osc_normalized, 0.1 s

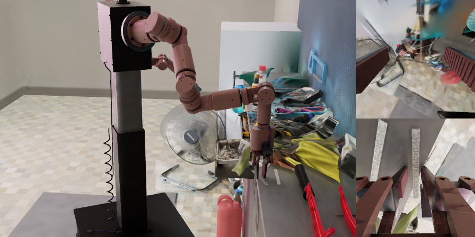R 328 -723 186, 1 -1 -100, -100 6 -1, 22. L 576 470 174, 74 5 -67, 3 -100 -4, 81. Base. Camera -453 -1956 928, 32 88 -34, 94 -35 0

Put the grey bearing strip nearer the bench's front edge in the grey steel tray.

[-0.001, 0.005, 0.003, 0.000, 0.002, 0.005, 0.47, 0.000, 0.000, 0.000, 0.000, 0.000, 0.000, -1.00, 0.000, 0.000, 0.001]
